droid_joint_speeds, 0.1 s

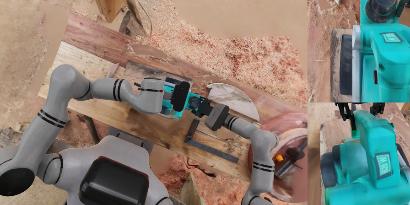R joints 28 69 -116 -74 -72 -70 100, 326 -211 125, 6 57 -82, 99 -11 -1, 45. L joints -85 -107 117 67 111 96 -169, 311 -34 167, 2 -8 -100, -99 -11 -1, 34. Camera 322 -4 920, -8 -4 -100, 39 -92 0

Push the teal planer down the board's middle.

[0.00, 0.00, 0.00, 0.02, 0.02, -0.01, -0.03, 1.00, 0.02, 0.00, 0.00, 0.03, 0.00, 0.00, -0.03, 1.00]
